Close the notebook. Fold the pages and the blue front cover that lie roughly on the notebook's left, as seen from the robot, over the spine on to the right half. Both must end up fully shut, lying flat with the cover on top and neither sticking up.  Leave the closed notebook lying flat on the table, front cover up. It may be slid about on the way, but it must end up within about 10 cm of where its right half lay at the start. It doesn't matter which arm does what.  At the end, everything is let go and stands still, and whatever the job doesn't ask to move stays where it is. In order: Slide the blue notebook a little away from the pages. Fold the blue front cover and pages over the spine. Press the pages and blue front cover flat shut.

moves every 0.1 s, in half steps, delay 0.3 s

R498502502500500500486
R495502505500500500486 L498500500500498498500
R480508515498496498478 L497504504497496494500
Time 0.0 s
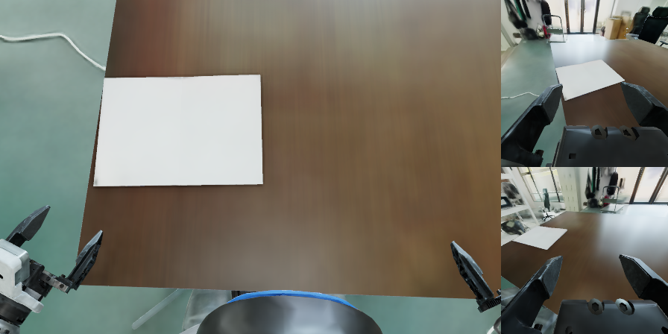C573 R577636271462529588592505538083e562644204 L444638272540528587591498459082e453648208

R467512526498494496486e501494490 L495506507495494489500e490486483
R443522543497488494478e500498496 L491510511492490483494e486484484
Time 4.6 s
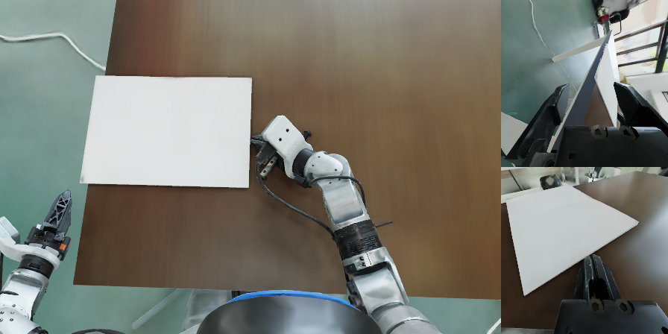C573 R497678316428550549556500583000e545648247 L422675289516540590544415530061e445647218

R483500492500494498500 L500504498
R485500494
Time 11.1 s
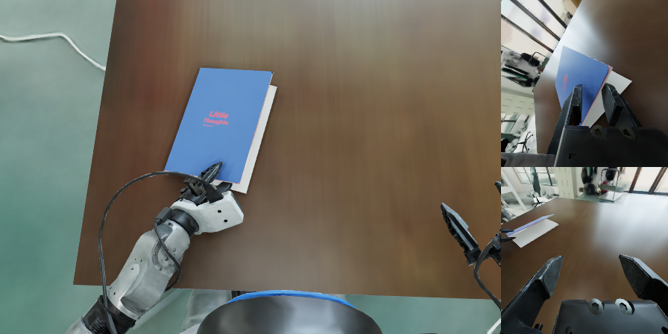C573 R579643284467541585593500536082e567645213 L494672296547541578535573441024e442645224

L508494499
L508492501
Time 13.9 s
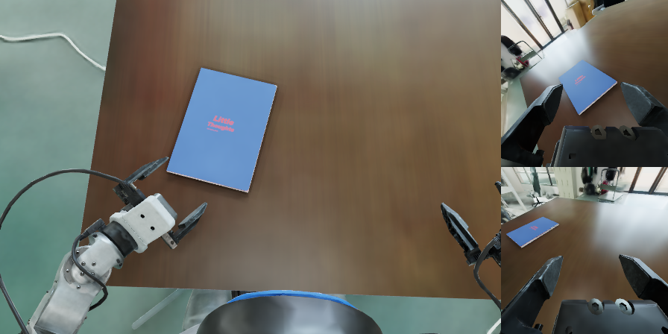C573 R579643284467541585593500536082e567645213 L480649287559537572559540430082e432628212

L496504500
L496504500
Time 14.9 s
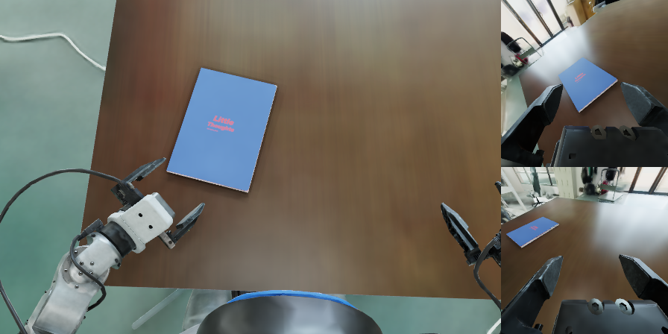C573 R579643284467541585593500536082e567645213 L479650287558538572560539430082e432628212

hold
hold
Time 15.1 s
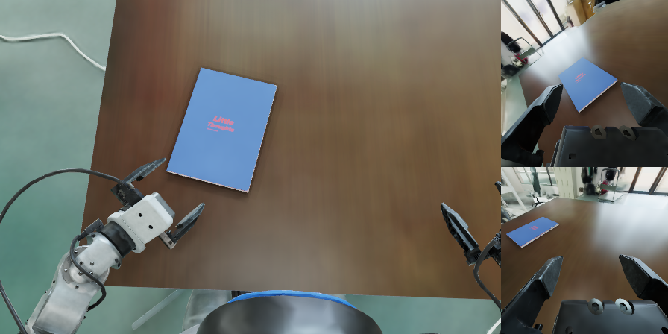C573 R579643284467541585593500536082e567645213 L479650287558538572560539430082e432628212

hold
hold
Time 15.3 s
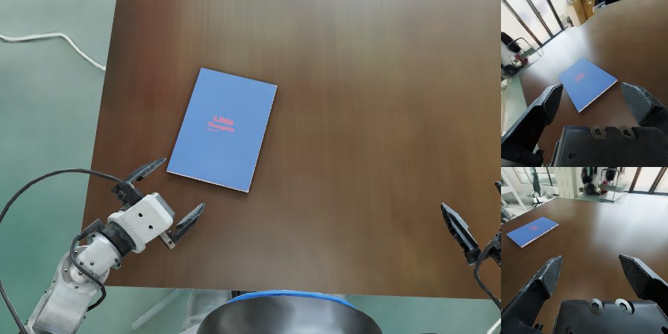C573 R579643284467541585593500536082e567645213 L479650287559538572560539430082e432628212

hold
hold
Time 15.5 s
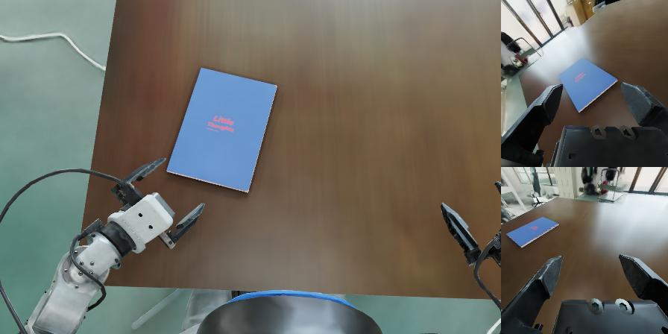C573 R579643284467541585593500536082e567645213 L479650287559538572560539430082e432628212

done
